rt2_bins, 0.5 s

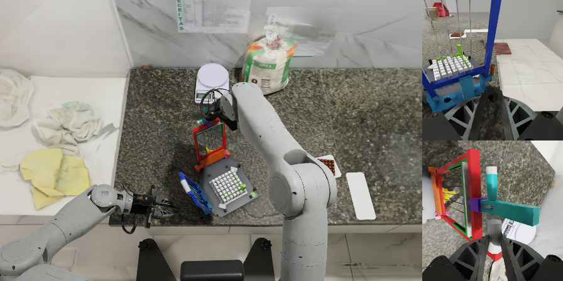R 621 -34 288, 42 23 -88, 78 41 48, 16. L 330 110 112, -3 -92 -38, -100 4 0, 19. Camera 8 12 1236, 47 -2 -88, -2 -100 2

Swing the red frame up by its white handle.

0 136 133 125 130 124 127 255 128 128 128 128 128 128 196
